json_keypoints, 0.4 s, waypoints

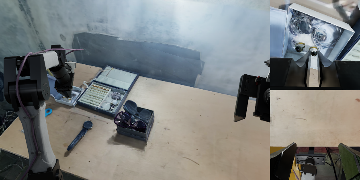R 278 -272 317, 48 2 -88, 2 -100 -1, 87. L 390 436 34, 26 9 -96, 31 -95 -1, 12. Camera -85 -79 717, 65 24 -72, 34 -94 0
{"right": {"points": [220.2, -274.7, 422.2, 277.1, -218.5, 317.9, 279.2, -325.4, 316.4]}, "left": {"points": [359.0, 424.8, 148.8, 395.4, 420.7, 33.4, 385.3, 451.5, 33.7]}}

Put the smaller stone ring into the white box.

{"right": {"points": [252.1, -226.5, 391.7, 311.6, -154.4, 299.3, 320.2, -260.0, 284.5]}, "left": {"points": [357.7, 428.2, 157.8, 397.0, 419.2, 42.8, 383.4, 460.0, 43.0]}}
